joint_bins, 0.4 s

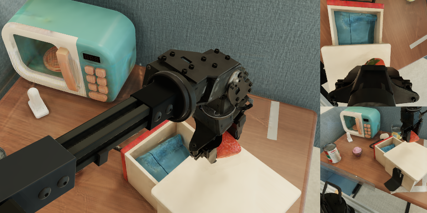R joints -19 4 12 3 63 -89, 319 -113 157, 16 -7 -98, 90 -40 17, 37. Camera 10 -153 596, 59 24 -77, 38 -93 0

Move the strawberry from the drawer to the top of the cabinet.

119 133 128 130 123 117 159
